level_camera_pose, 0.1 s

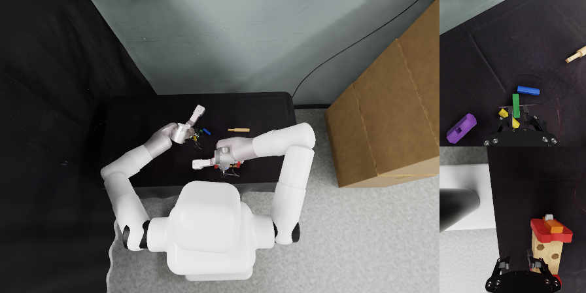R 26 1102 268, -2 100 1, -1 -1 100, 33. L -115 1124 507, 24 86 44, 88 0 -48, 19. Camera 1189, 1 94 35, 100 -1 0
R507776317498600501499499600033 L471781377524586544588500452019

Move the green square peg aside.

R507776317499600501499499600034 L471783378524586545588501452020
